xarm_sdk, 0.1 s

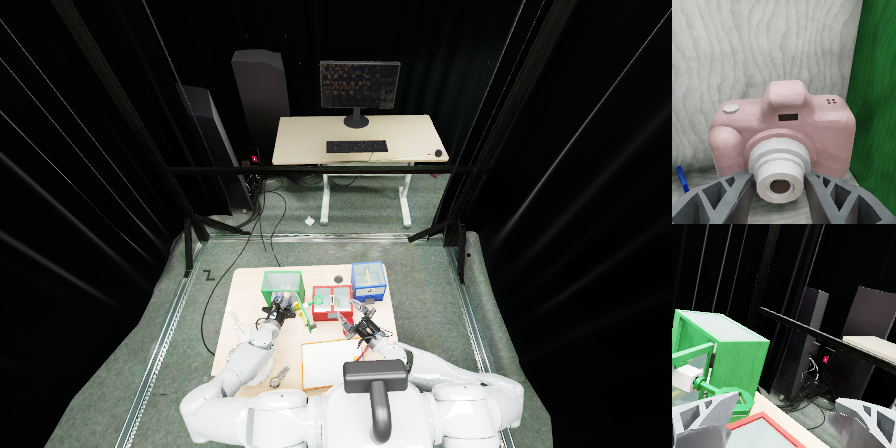R 380 32 238, 77 64 -2, 63 -74 25, 55. L 505 293 82, 91 -24 -34, -25 -97 0, 25. Camera -57 72 1274, 64 -1 -77, -3 -100 -1
right.set_servo_cartesian([380.5, 32.3, 238.1, 95.6, -75.7, 124.4])
right.set_gripper_position(590)
left.set_servo_cartesian([504.7, 293.2, 82.1, -179.3, -70.3, -15.3])
left.set_gripper_position(269)

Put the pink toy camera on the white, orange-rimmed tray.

right.set_gripper_position(596)
left.set_servo_cartesian([471.8, 302.2, 87.3, -179.7, -70.2, -15.1])
left.set_gripper_position(0)
